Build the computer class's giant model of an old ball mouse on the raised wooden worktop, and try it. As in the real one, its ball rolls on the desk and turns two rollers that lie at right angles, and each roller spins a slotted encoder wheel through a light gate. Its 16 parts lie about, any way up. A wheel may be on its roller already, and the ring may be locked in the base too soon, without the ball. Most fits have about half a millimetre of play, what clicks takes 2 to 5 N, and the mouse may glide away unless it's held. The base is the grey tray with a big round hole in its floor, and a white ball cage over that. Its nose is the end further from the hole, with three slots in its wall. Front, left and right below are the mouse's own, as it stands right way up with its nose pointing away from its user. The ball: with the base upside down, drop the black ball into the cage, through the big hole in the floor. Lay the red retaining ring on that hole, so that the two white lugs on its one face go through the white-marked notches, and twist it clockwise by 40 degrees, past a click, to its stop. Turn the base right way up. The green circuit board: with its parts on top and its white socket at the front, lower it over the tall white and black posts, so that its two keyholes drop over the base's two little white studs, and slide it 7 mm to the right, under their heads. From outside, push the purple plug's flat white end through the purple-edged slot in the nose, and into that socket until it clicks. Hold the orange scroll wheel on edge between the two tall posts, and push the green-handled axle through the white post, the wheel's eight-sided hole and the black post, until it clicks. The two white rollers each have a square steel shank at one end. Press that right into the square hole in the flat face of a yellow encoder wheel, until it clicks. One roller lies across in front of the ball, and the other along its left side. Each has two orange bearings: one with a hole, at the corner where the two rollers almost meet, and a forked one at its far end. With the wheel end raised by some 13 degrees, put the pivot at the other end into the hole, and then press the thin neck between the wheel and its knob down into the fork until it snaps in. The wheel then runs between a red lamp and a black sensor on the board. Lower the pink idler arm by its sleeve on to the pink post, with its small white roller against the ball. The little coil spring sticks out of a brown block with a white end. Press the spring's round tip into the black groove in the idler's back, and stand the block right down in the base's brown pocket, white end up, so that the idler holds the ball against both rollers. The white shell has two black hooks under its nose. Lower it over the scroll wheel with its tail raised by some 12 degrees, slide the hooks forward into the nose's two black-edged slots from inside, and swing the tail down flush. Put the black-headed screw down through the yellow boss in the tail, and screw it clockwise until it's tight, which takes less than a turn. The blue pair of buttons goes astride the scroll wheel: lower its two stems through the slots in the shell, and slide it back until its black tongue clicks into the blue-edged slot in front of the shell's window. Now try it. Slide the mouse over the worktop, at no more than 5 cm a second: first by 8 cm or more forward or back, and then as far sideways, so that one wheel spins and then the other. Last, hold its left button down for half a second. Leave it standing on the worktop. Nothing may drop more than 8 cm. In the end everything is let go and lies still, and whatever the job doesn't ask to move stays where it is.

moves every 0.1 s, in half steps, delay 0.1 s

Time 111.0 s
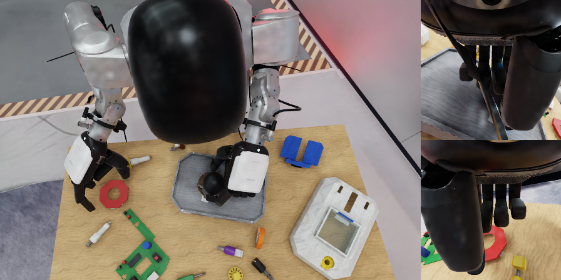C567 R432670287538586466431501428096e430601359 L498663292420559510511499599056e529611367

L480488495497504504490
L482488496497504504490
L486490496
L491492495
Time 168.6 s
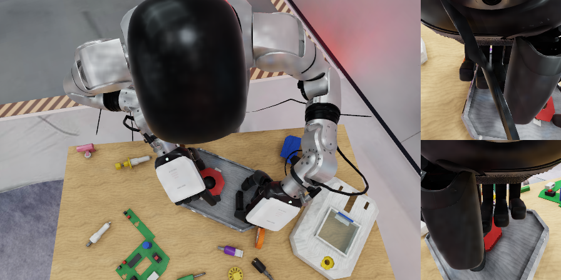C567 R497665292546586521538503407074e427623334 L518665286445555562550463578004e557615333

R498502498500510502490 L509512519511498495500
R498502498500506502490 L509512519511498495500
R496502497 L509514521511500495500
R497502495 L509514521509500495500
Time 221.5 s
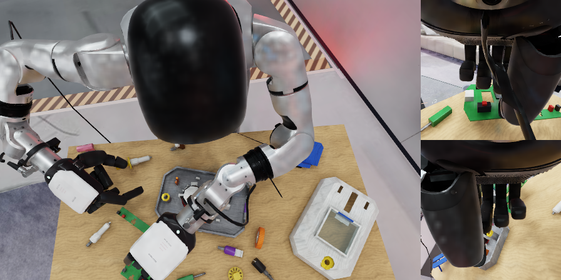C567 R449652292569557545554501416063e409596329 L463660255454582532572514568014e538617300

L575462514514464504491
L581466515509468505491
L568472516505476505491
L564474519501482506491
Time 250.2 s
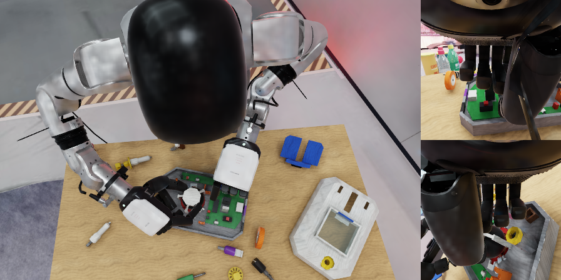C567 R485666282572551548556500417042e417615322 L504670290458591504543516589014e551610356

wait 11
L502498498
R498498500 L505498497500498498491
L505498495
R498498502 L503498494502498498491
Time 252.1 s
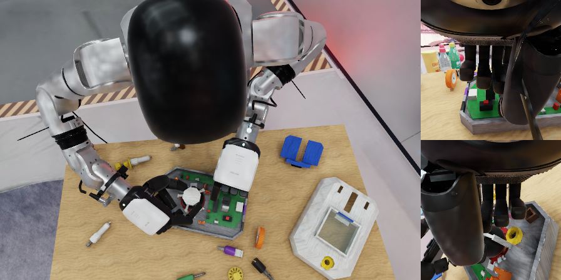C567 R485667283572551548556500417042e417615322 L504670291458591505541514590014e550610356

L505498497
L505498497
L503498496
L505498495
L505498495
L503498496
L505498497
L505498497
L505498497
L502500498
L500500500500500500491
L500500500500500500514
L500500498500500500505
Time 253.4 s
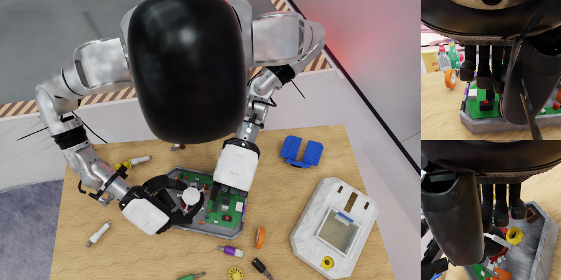C567 R485667283571551548556500417042e417615322 L504670291458591506541514590014e550610356

hold
hold
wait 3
L502500500500500500505
L502500500500500500505
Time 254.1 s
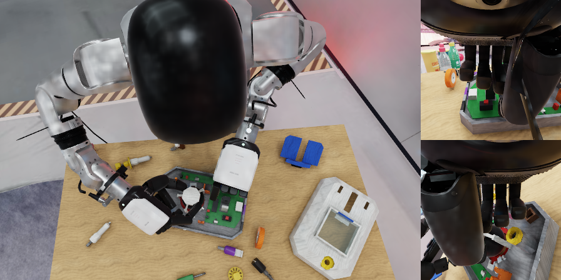C567 R484667283571551548556500417042e417615322 L504670291458591506541513590015e550610356

hold
hold
hold
L500498498498500498508
L500498498498500500508
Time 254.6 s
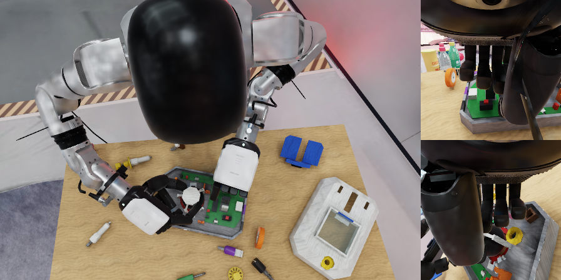C567 R485666283571551549556500417042e417615322 L504671291458591507541512590015e550610356

R501502496 L499494494496500499506
R498502488 L496486487492500501500
R498502488 L496486487492500501500
R498502488 L498488488494500501500
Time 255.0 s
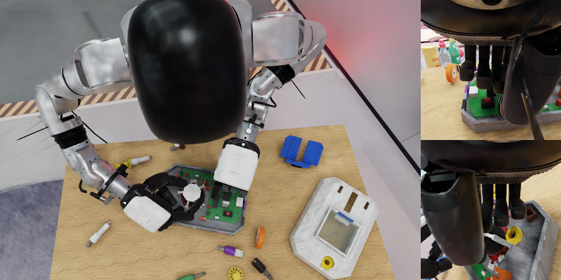C567 R485666285570550550558501419043e417615322 L505672293460591509542510590017e550610356

R497502490 L497490490
R497502492 L497492492
R499502494 L497494494
R499502496 L496496497
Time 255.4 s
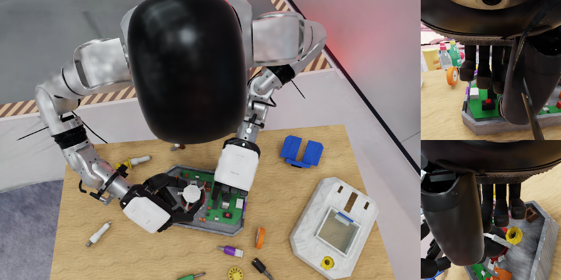C567 R485666284571550550557500418043e417615322 L505671291459591507541512590017e550610356

R499502496
hold
hold
hold
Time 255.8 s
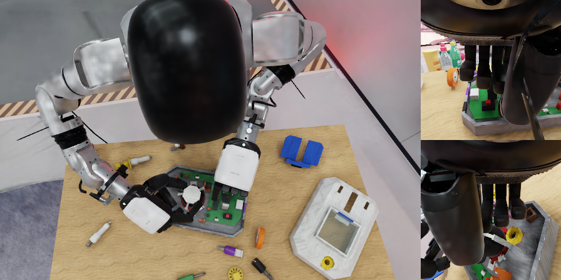C567 R485666284571551549557500418043e417615322 L505670291459591506541512590017e550610356

hold
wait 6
L497502504
L497504506
L495504505
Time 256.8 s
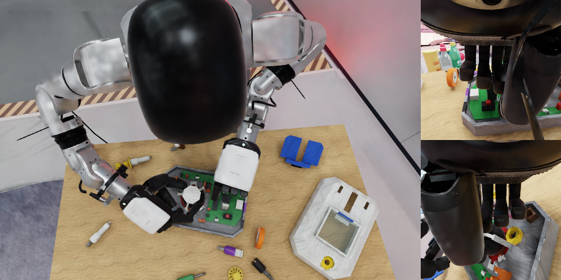C567 R485667284571551549557500418043e417615322 L505670291459591506541512590017e550610356

L495506509
L495506509502498500495
L495506509502500500495
L495506509
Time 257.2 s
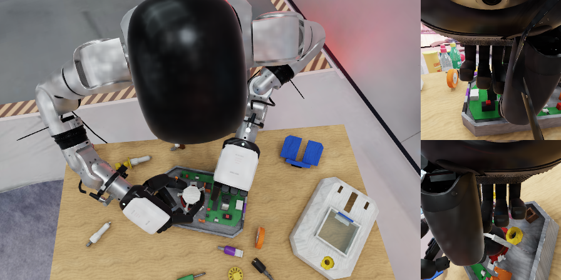C567 R485667284571551549557500418043e417615322 L505670291460591505541513590017e550610357

L495506509
L495506509
L495506509
L497506510504500501494
L497506510504500501494
L497504508
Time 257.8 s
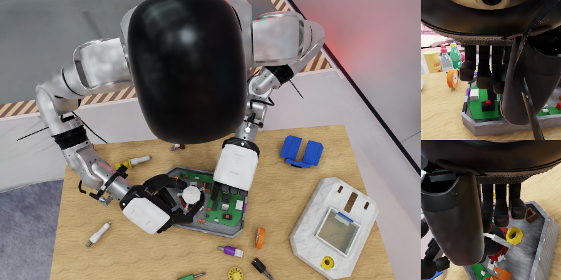C567 R485667284571551549557500418043e417615322 L505670291460592504541513590013e550611357

L497504506
L497504506
L497504508
L497504506502502500492
L497504506502502500492
L495502505502502500494
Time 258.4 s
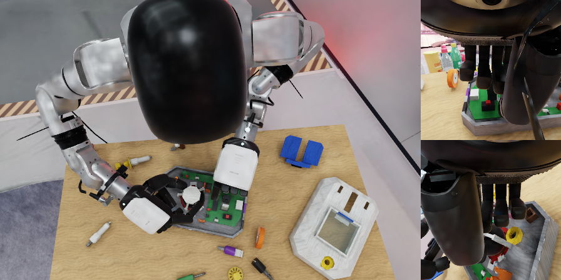C567 R485667284571551549557500418043e417615322 L505670291460592504540513590011e549611357

L497504506502502500494
L497502506502502500494
L497502506
L497502506
L495502503
L495502503
L497502506
L497504506
L497504506
L497502506
L497504506
L497502506
L497502506
L497502506
L495502503
L497502504500498500494
L500500502
R498500502 L502500502
L502500500
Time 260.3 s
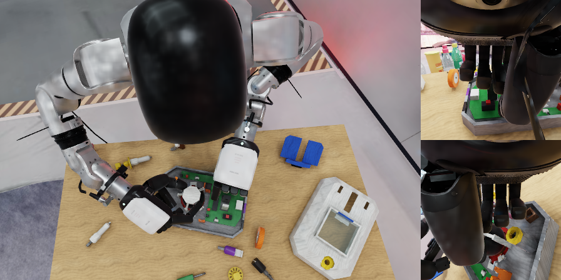C567 R485667284571551549557500418043e417615322 L505670291460592504539514591011e549611357

L504500501500502500494
L504500501500504500494
R496500499 L502498500500502500494
L502498500500498500494
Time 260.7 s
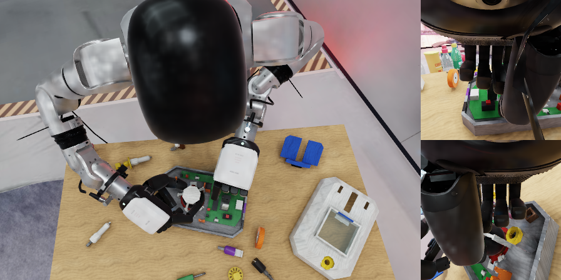C567 R485667284571551549557500418043e417615322 L505670291460591504540514590011e549611357

hold
L504500501
L504500499
L504500499
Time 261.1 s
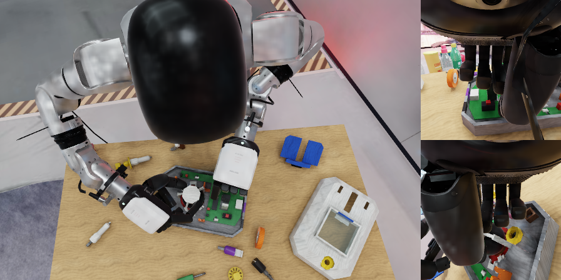C567 R484667284571550549557500418043e417615322 L504670291460591504540514591011e549610357

L504500499
L504500499
L504500499
L504500499
L504500499
L504500499
L504500499
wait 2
L504500501500496500494
L504500501500494500494
R498500500 L506500499500498500494
L506500497
L505500495500504500494
R498500500 L507500495500506500494
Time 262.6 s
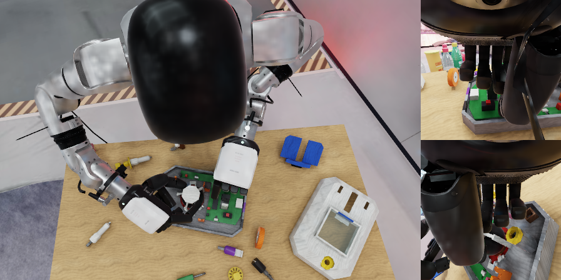C567 R484666284571551549557500418043e417615322 L504670292459591504539513591011e549610358

L506500497500502500494
R498500500 L506502499500496500494
R498500502 L504502499500494500494
R496500501 L504502499
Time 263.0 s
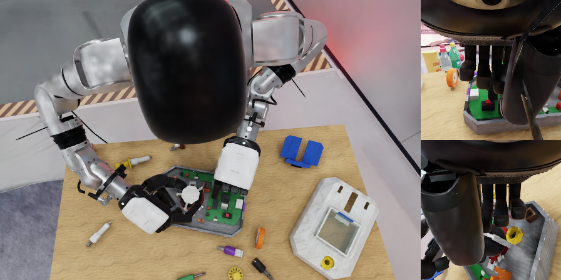C567 R484667284571551549557500418043e417615322 L505670291459591505541514590011e551610357

L504500499
L504502499
L504502499
L506502499
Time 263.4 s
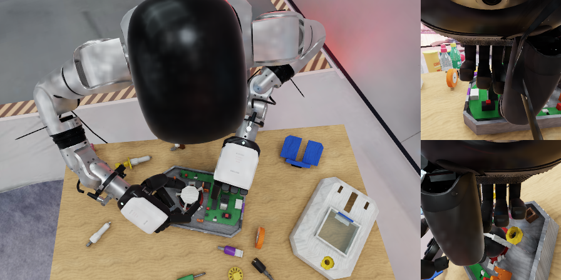C567 R484667284571551549557500418043e416615322 L504670291458591504540514590011e550610357

L504502501
L504502501
L504502499
L504502501
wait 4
R502500500 L500500500500498498495
R502500500 L498500500500496500495
R504500503 L498500498
R504500503 L497498495500502500495
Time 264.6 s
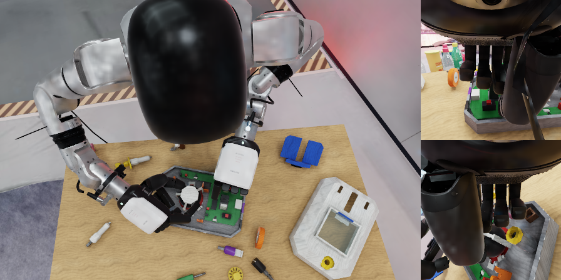C567 R483667284571551549557500418043e416615322 L505670291459591504539514591011e549610358

R504500503 L495498493
R505500505 L495500495500506500495
R505500505 L494500497
R505500505 L492498497500500500495
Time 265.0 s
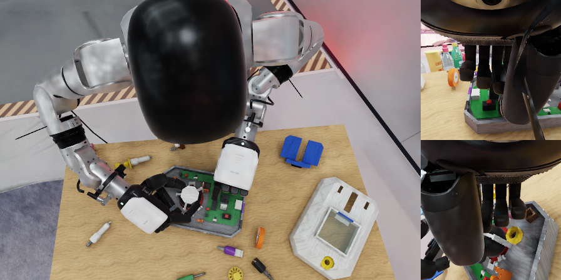C567 R484666284571551549556500417043e416615322 L505670291459591504540513591010e549611357

R505500505 L492498499
R505500505 L494500499
R505500505 L492498499
R505500505 L492498499
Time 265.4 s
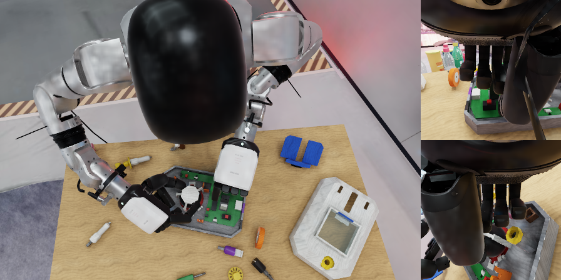C567 R484666284571551549556500417043e416615323 L505671291460592504538513591010e549611357

R505500505 L492498499
R503500505 L492498501
R503500505 L492498501
R503500505 L494498499
R501500504 L494498499
R501500504 L496498499
R501500504 L496498499
R501500504 L496498499
R501500504 L494498499
L496498499
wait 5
L496498499
R502498502 L494498499500498502495
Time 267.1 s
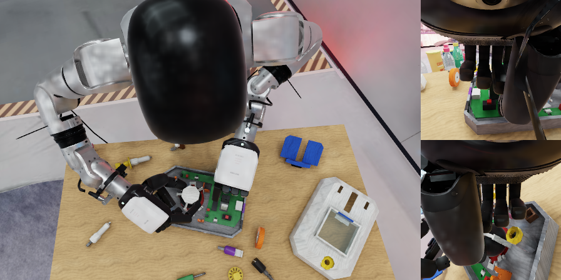C567 R484667284571551548556500417043e416615323 L505671291460592504538513591010e549611357

L494498497
R504498503 L494498497
R504498503 L494498497500502502495
R503498505 L495498495
R503498505 L493498495
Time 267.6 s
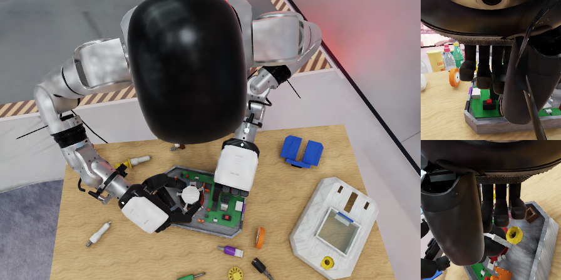C567 R484667284571551548556500417043e416615323 L505671290461592504538512592010e548611357

R503498505 L490496497500498502495
R505498507 L490496497
R505498507 L490496497
R505498507 L490496499
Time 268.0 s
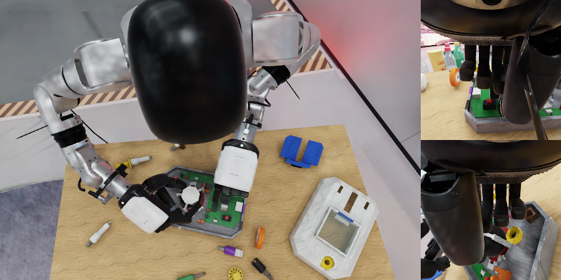C567 R484667284572551547555500417043e416615323 L505671290461592504537512592010e548612357

R505498507 L490496499
R503498505 L490496499
R503498505 L490496499
R503496505 L490496499
R503496505 L490496499
R503498505 L490496499
R505498505 L490496499
R505498507 L490496499
R503498505 L490496499
R503496505 L490496499
R503496505 L490496499
R503496505 L490496499
R505498505 L490496501497498504495
R503498505 L490498503
R504498503 L490498503
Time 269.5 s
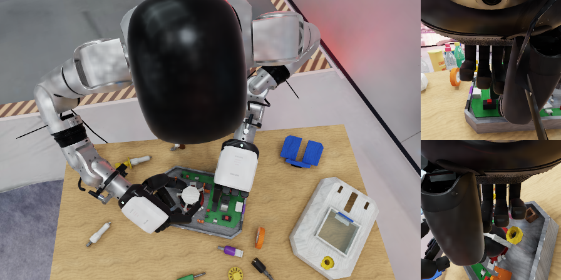C567 R484667284572551547555500417043e416615323 L505671290461592504537512592010e548612357

R504496501 L492498503
R502498500 L492498503500504502495
L493500505500506502495
L491498505
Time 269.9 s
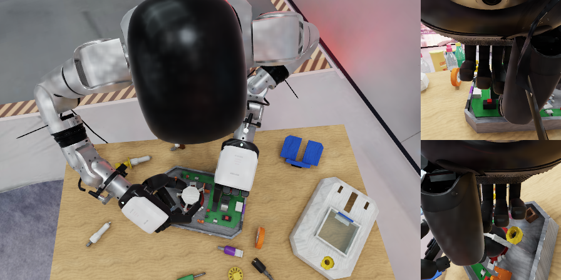C567 R484667284572551547555500417043e416615323 L505671290461592503536512592010e547612358

R502498500 L489498505499500504495
L491498505
L491500505
L493500505
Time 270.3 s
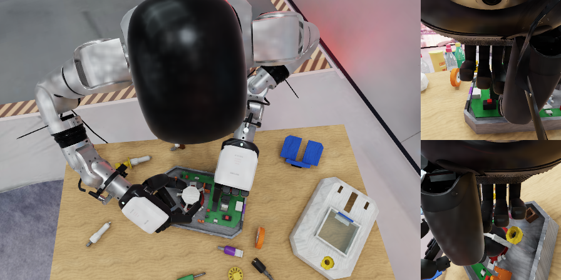C567 R484667284571551548556500417043e417615323 L505671290461592503536513592010e547612358

L493500505
L493500505
L493500505
L494500503
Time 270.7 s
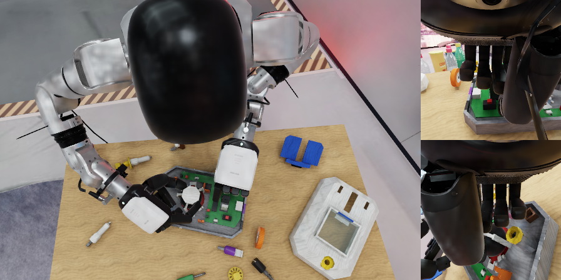C567 R484667284571551548556500417043e417615323 L505671290461592502536513592010e547612358

L494500503
L494500503
L495500503
L494500501
L494500501
L495500503
L495500503
L496500501
L494500501
R500498500 L496500497
R500500502 L499498494498500500496
R499500504 L499498492
R499500506 L497496490
R501500506 L498496488
R501500508502498500490 L498494486
R503500508 L498494486496500501496
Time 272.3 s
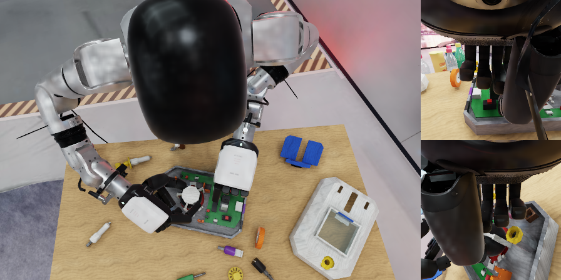C567 R484667284572551548555500417043e417615323 L505671290461592502536513592010e547612358

R503500510 L498492486
R503502510 L498492486
R503500510 L498492486
R501500506 L499494490
R501498504 L499496492498498502496
R500498502500498500490 L499498496
R500500500 L498500498500500500496
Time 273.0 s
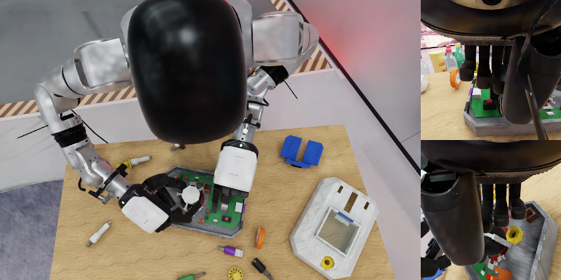C567 R484667284572551548555500417043e416615323 L505671289461592502536513592010e547612357

hold
hold
hold
hold
